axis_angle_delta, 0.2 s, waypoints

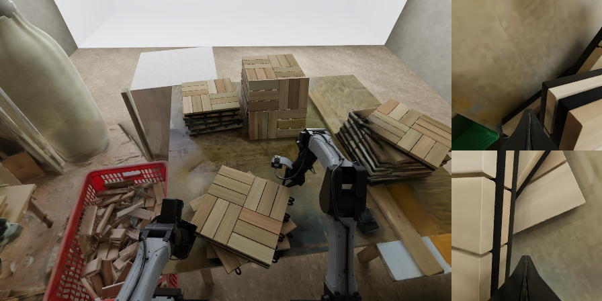R 413 -159 68, -23 43 -88, 89 -27 -36, 0. L 201 190 70, 30 -21 -93, 85 -38 36, 0. Camera -69 63 825, 66 1 -75, 1 -100 -1

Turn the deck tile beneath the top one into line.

right position: 0.2 0.2 0.0; rotation: 0.75 -0.55 0.37 4.8
left position: -0.6 -0.9 -0.1; rotation: 0.66 -0.48 0.58 1.2
